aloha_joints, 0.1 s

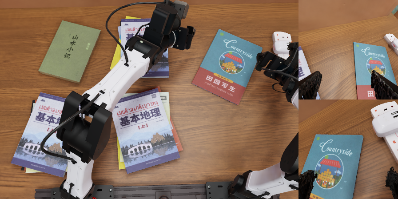R joints -27 99 56 -4 -21 6, 425 -398 115, 76 2 -65, -26 -91 -32, 89. L joints -32 120 100 -14 9 -14, 503 -89 202, 61 -57 -55, -50 -82 29, 63. Camera 32 35 897, 32 -1 -95, -3 -100 0
[-0.564, 2.099, 1.746, -0.242, 0.158, -0.246, 0.70, -0.464, 1.736, 0.978, -0.061, -0.371, 0.109, 0.99]

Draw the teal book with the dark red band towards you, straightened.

[-0.620, 2.294, 1.928, -0.256, 0.196, -0.274, 0.69, -0.395, 1.661, 0.847, 0.073, -0.289, 0.259, 1.00]
